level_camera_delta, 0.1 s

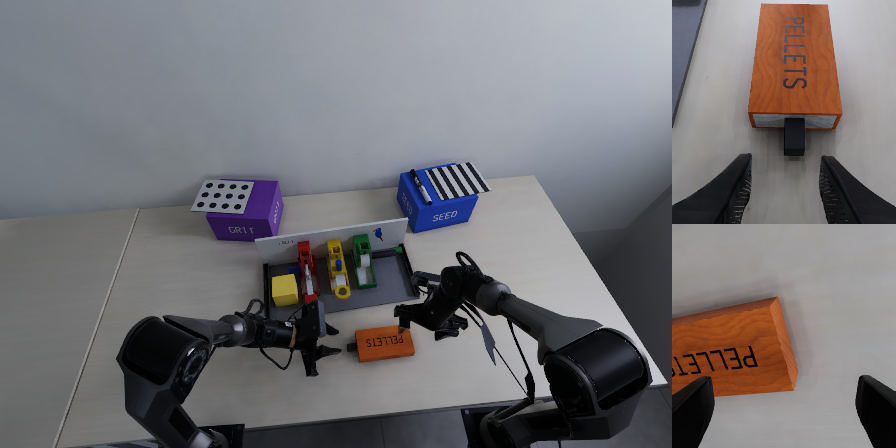R 173 796 299, -21 97 -8, 97 20 -13, 83. L -33 818 282, 76 64 10, 12 1 -99, 41. Camera 874, -2 79 62, 100 3 0

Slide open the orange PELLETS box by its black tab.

R502503493487542507505 L498502496499501501501
